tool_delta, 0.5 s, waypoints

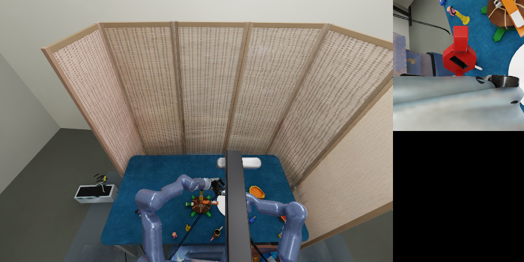R 226 1096 371, -62 69 -38, 25 64 73, 17, tips -32 87 128, -30 127 130, -28 83 92, -42 84 79, -72 97 93. L 169 956 436, 81 19 -55, 35 61 71, 30, tips 18 79 125, 15 132 126, 15 85 84, 29 85 71, 58 99 87. Camera 1302, 0 72 70, 100 0 0

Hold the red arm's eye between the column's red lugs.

R500500500500500500483t500499500 L536538502496536493499
